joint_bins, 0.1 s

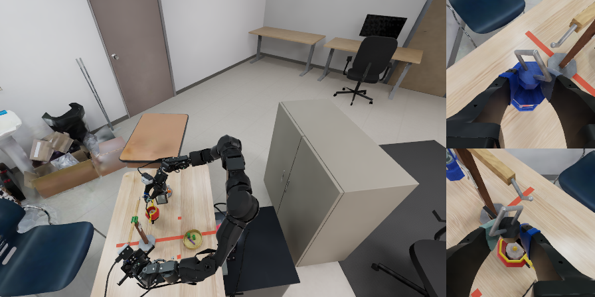R joints 35 32 -27 72 42 32 -25, 430 -111 218, 59 60 -54, 71 -71 0, 22. L joints -53 -39 52 50 -52 -38 16, 463 170 213, 61 -58 -53, -68 -74 2, 22. Camera 123 560 1116, -10 -74 -66, -99 13 0

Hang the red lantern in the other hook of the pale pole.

137 128 119 117 130 128 135 21 129 129 128 133 127 135 132 25
